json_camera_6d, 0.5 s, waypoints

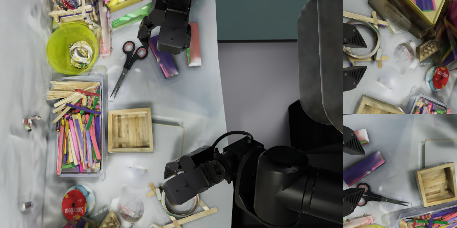R -21 -164 886, -13 35 93, -98 -18 -7, 63. L 7 162 862, -38 36 85, -46 -87 16, 35. Camera 946, 0 -19 -98
{"right": {"position": [-0.021, -0.164, 0.886], "rotation": [-0.142, 0.921, -0.363, -0.981, -0.180, -0.073], "gripper": 0.063}, "left": {"position": [0.007, 0.162, 0.862], "rotation": [-0.804, 0.329, -0.496, -0.458, -0.874, 0.164], "gripper": 0.035}}

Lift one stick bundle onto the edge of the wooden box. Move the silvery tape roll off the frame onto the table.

{"right": {"position": [-0.010, -0.132, 0.929], "rotation": [0.381, 0.908, -0.173, -0.925, 0.374, -0.074], "gripper": 0.062}, "left": {"position": [0.005, 0.165, 0.872], "rotation": [-0.806, 0.325, -0.495, -0.456, -0.874, 0.168], "gripper": 0.034}}
